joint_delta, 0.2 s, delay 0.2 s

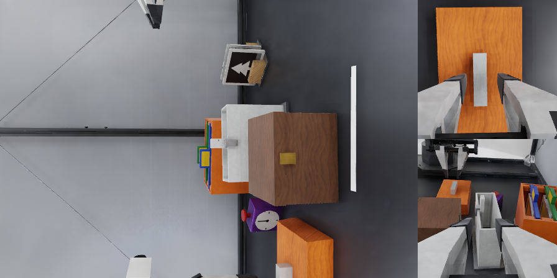R joints -68 -12 60 -75 -71 36, 185 -187 226, 2 100 -7, 100 -2 7, 20. L joints 32 -24 61 -25 34 52, 92 226 92, 0 -43 -90, -100 1 0, 27. Camera -297 11 227, 98 1 -17, -17 0 -98

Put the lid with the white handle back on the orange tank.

R500500500500500500501 L502507500502501499501
